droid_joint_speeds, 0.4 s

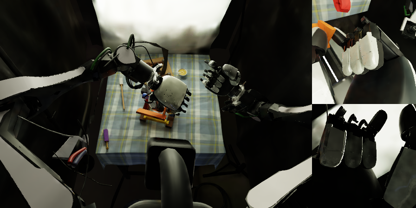R joints -55 -67 82 163 -78 -73, 413 -163 275, 28 11 96, -57 -78 25, 22, tips 45 96 67, 46 48 72, 24 75 6, 38 73 -9, 50 73 -26. L joints 7 -70 63 121 -58 -31, 320 1 137, -44 12 -89, -24 -97 -2, 6, tips 39 -88 69, 39 -55 70, 23 -73 11, 38 -73 -4, 48 -73 -18. Camera -12 25 755, 50 1 -86, 3 -100 1

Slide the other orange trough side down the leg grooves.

[0.00, 0.00, 0.00, 0.00, 0.00, 0.00, 0.80, 0.000, 0.000, 0.000, 0.000, 0.000, 0.000, 0.000, 0.000, 0.000, 0.000, 0.000, 0.000, 0.000, 0.000, 0.000, -0.15, -0.50, 0.82, -0.10, -0.52, -0.31, 1.00, 0.000, 0.000, 0.000, 0.000, 0.000, 0.000, 0.000, 0.000, 0.000, 0.000, 0.000, 0.000, 0.000, 0.000, 0.000]
